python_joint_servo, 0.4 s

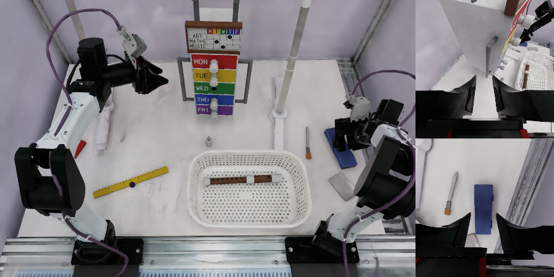R joints -29 94 52 -18 -24 -35, 335 -436 55, 60 13 -79, 21 -98 0, 64. L joints -3 93 77 -5 58 18, 433 145 282, 46 -87 -20, -89 -47 0, 38. Camera -175 0 944, 51 2 -86, 0 -100 -2
right.servo_j([-0.508, 1.633, 0.916, -0.321, -0.421, -0.612])
right.gripper.move(0.064)
left.servo_j([-0.055, 1.631, 1.349, -0.083, 1.006, 0.313])
left.gripper.move(0.038)

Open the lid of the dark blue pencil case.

right.servo_j([-0.507, 1.652, 0.887, -0.278, -0.422, -0.611])
